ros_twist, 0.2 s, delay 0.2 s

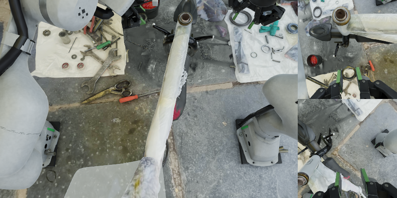R 174 -270 587, 15 -1 -99, -56 -82 -8, 43. L 225 12 545, 23 -40 -89, -97 0 -25, 31. Camera -270 -14 1147, 36 1 -93, -1 -100 -1

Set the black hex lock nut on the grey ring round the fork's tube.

right_twist: {linear: {x: 0.000, y: 0.000, z: 0.000}, angular: {x: 0.00, y: 0.00, z: 0.00}}
right_gripper: {position: 0.043}
left_twist: {linear: {x: -0.025, y: -0.180, z: 0.016}, angular: {x: 0.00, y: 0.00, z: 0.00}}
left_gripper: {position: 0.000}
